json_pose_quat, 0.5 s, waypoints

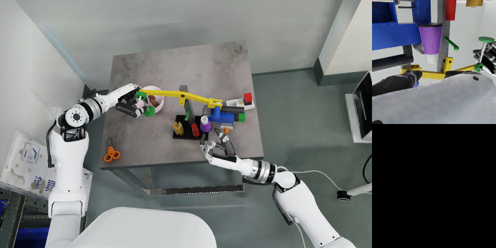R 477 -54 152, 88 47 5, -47 88 1, 32, tips -39 123 190, -45 174 208, -50 121 152, -70 125 143, -91 130 136. L 553 153 187, 1 -78 -62, 100 4 -3, 9, tips 22 106 200, 22 151 211, 33 118 159, 55 122 155, 77 127 151. Camera 123 -129 908, 44 18 -88, 9 -98 -15
{"right": {"position": [0.477, -0.054, 0.152], "rotation": [0.703, -0.164, 0.669, 0.178], "gripper": 0.032, "thumb": [-0.039, 0.123, 0.190], "index": [-0.045, 0.174, 0.208], "middle": [-0.050, 0.121, 0.152], "ring": [-0.070, 0.125, 0.143], "little": [-0.091, 0.130, 0.136]}, "left": {"position": [0.553, 0.153, 0.187], "rotation": [0.304, 0.620, 0.653, -0.310], "gripper": 0.009, "thumb": [0.022, 0.106, 0.200], "index": [0.022, 0.151, 0.211], "middle": [0.033, 0.118, 0.159], "ring": [0.055, 0.122, 0.155], "little": [0.077, 0.127, 0.151]}}

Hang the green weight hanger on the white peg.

{"right": {"rotation": [0.703, -0.164, 0.669, 0.177], "gripper": 0.038, "index": [-0.045, 0.173, 0.208]}, "left": {"position": [0.553, 0.152, 0.186], "rotation": [0.304, 0.621, 0.652, -0.311], "gripper": 0.026, "thumb": [0.022, 0.101, 0.201], "index": [0.022, 0.156, 0.213]}}
